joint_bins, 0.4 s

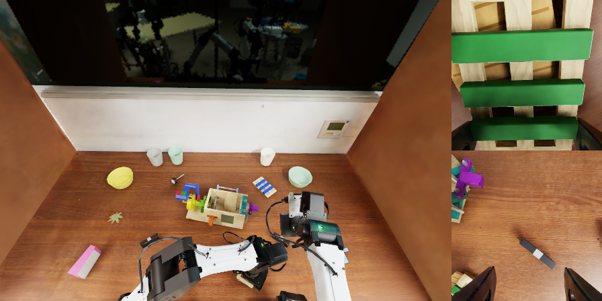R joints -10 57 55 -58 -6 -10, 248 -276 200, 50 2 -87, 2 -100 0, 45. L joints -73 125 93 -59 -1 -38, 122 -140 33, -1 1 -100, -56 -83 0, 66. Camera -57 -32 886, 69 -3 -73, -1 -100 3

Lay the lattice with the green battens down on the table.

128 128 128 128 128 128 123 128 119 134 123 128 128 159
